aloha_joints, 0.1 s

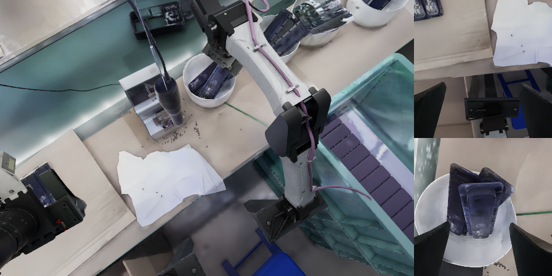R joints 2 128 128 -74 26 69, 481 -251 157, 26 -44 -86, -93 -35 -10, 73. L joints 12 86 109 -88 6 10, 273 263 302, 44 -2 -90, -1 -100 2, 87. Camera 153 0 759, 23 -13 -96, -50 -87 0
[0.201, 1.503, 1.908, -1.533, 0.107, 0.180, 1.00, 0.027, 2.232, 2.233, -1.298, 0.459, 1.197, 0.83]

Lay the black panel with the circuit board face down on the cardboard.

[0.201, 1.503, 1.908, -1.533, 0.107, 0.180, 1.00, 0.028, 2.228, 2.201, -1.273, 0.457, 1.195, 0.82]
